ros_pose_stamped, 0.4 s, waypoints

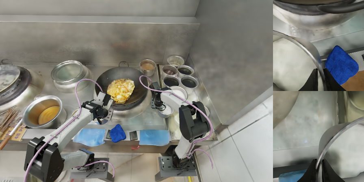R 350 -178 161, 26 -12 -96, -11 -99 9, 6. L 266 171 209, 40 -4 -92, -25 -97 -6, 6. Camera -128 -9 917, 64 -2 -77, -2 -100 1
right_pose: {position: {x: 0.3495, y: -0.1784, z: 0.1614}, orientation: {x: 0.988, y: -0.049, z: 0.136, w: 0.054}}
right_gripper: {position: 0.0057}
left_pose: {position: {x: 0.2658, y: 0.1712, z: 0.2086}, orientation: {x: -0.970, y: 0.131, z: -0.204, w: 0.005}}
left_gripper: {position: 0.0063}

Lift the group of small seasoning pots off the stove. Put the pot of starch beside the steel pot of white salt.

right_pose: {position: {x: 0.3317, y: -0.2649, z: 0.1617}, orientation: {x: 0.991, y: -0.035, z: 0.118, w: 0.046}}
right_gripper: {position: 0.0000}
left_pose: {position: {x: 0.2119, y: 0.0237, z: 0.2179}, orientation: {x: -0.954, y: 0.244, z: -0.173, w: 0.005}}
left_gripper: {position: 0.0000}
